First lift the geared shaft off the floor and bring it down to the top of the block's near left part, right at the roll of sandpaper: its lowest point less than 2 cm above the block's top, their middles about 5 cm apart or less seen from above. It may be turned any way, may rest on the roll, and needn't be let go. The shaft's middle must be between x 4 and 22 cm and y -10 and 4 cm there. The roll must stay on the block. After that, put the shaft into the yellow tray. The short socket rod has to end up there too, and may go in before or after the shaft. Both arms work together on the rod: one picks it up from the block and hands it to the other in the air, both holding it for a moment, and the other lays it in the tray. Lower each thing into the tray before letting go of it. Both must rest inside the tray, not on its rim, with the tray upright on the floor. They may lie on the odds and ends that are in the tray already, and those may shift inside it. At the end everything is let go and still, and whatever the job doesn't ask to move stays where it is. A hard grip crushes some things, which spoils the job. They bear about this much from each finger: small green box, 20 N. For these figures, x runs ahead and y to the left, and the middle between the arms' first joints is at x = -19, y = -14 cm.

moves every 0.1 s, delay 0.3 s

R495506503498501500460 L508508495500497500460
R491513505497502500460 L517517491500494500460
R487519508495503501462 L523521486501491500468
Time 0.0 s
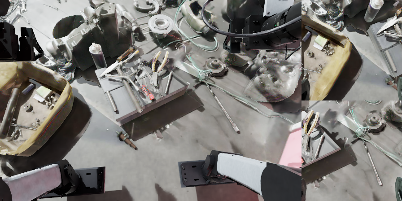C565 R558580328496586551600502505098 L422581318498588548600499506098

R485521510495505501481 L524519483502488500487
R485522512495506501491 L522519482503485500494
R485522511495507500500 L521520484502483500500
R486522511495507500500 L520521484502482500500
R486521511496507500500 L520521486503482500500
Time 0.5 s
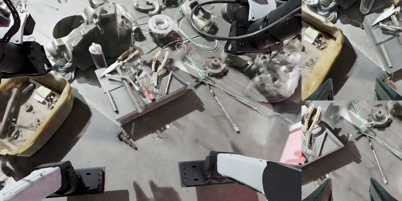C565 R554587330495589546600503505041 L432590314497589545600499508047

R486521511496507500500 L519521486504481500500
R485521511495507500500 L518521486504481500500
R484522511495507500500 L518521487504480500500
R484522512496507500500 L518521488505480500500
R484522511496507500500 L519520489506480500500
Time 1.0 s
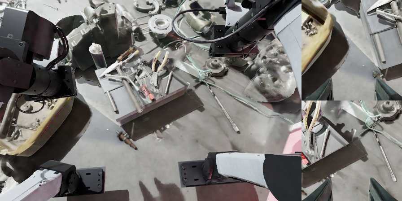C565 R547596334497592538600504499041 L444602306491590542598501519047

R484522511496506500500 L519520489506480499500
R484522511495506500500 L520521490506479499500
R484522511495506500500 L521523491505480499500
R484522511496506500500 L522524491505480499500
R483521512496506500500 L523524491505480498500
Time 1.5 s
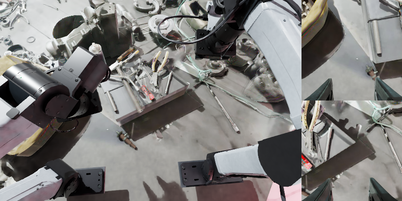C565 R541606338498595531600504493041 L455613299483590540594503533047

R483522510496506500500 L523525490506481498500
R483523511495506500500 L523525490506481498500
R483522512496506500500 L522526490505481498500
R483522512496506500500 L522528490505481498500
R483520513497506501500 L521530490504481498500
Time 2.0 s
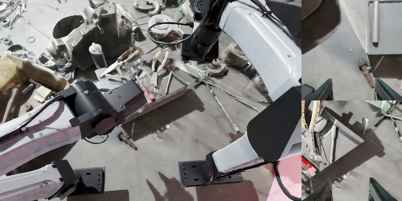C565 R534616341500598522599503488041 L465625293475590536588505548047

R483518514497506501500 L521531489504482498500
R482518515497506502500 L519532489503483498500
R481518515497506502500 L519534489502484497500
R481518515498506503500 L517536489502488497500
R481519514499505503500 L515537489501492498500
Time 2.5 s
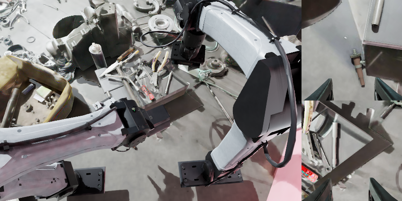C565 R530627343502599511598500481041 L475638288468589534578504562047

R483518513499504503500 L511536490501495499500
R485516511499504503500 L508532492500496500500
R487512510500503503500 L505526493500497500500
R488505510502502503500 L503516495
R489504509502502502500 L502513496
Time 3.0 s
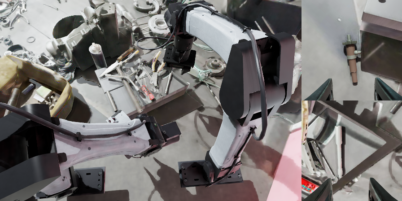C565 R526638345503600503597498475041 L482653284467589532572501570047

R490505507 L502513498
R491507507500501502500 L501514498
R491507505 L501512497
R492507505 L501511497
R492505506500501502500 L501510497
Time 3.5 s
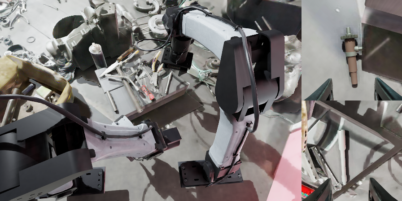C565 R525642347502600502596499473041 L483660283467589532571501571047

R493506505 L501511497
R493506504 L501510498
R493503505 L501507498
R494501505 L501504498
R494501504 L501503498
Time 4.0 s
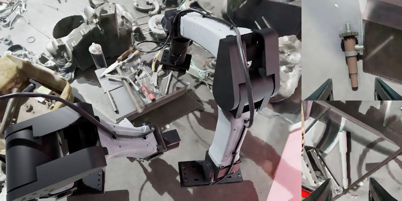C565 R524644347502600500596499472041 L483664283466589532570501571047

R494501504 L501502498
R494501504 L501502498
R495501503 L501502499
R496500503
R497499503
